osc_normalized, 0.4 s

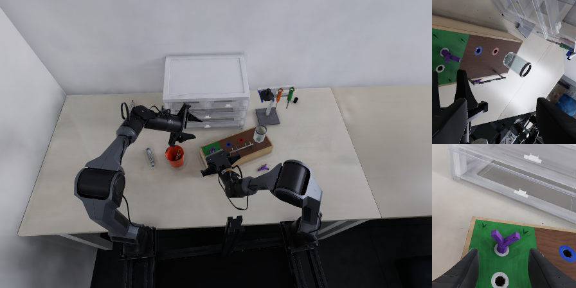R 304 3 94, 85 28 -46, 38 -92 14, 42. L 346 75 232, 20 -76 -61, 57 -42 71, 60. Camera -159 30 990, 50 -3 -87, -5 -100 1

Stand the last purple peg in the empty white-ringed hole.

[-0.057, -0.041, 0.361, 0.355, 0.062, 0.005, 0.14, 0.000, 0.000, 0.000, 0.000, 0.000, 0.000, -0.22]
